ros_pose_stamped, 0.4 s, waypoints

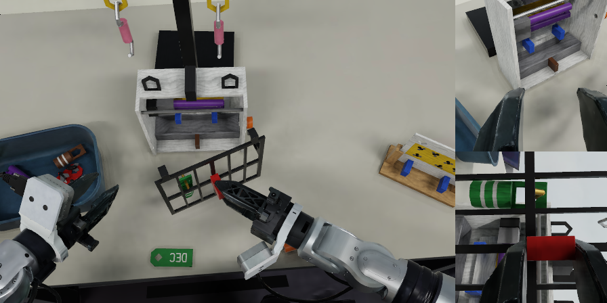R 255 -1 155, 56 83 -3, 2 2 100, 24. L 262 162 183, 77 -52 -37, -58 -82 -3, 30. Camera 64 3 709, 41 -2 -91, -6 -100 0
right_pose: {position: {x: 0.2555, y: -0.0013, z: 0.1552}, orientation: {x: 0.211, y: 0.684, z: 0.668, w: 0.202}}
right_gripper: {position: 0.0238}
left_pose: {position: {x: 0.2619, y: 0.1622, z: 0.1830}, orientation: {x: 0.787, y: -0.259, z: 0.538, w: 0.156}}
left_gripper: {position: 0.0296}

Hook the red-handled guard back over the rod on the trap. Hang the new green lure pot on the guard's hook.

right_pose: {position: {x: 0.3016, y: 0.0409, z: 0.0965}, orientation: {x: 0.336, y: 0.629, z: 0.618, w: 0.331}}
right_gripper: {position: 0.0000}
left_pose: {position: {x: 0.2799, y: 0.2062, z: 0.1863}, orientation: {x: 0.816, y: -0.091, z: 0.568, w: 0.063}}
left_gripper: {position: 0.0297}
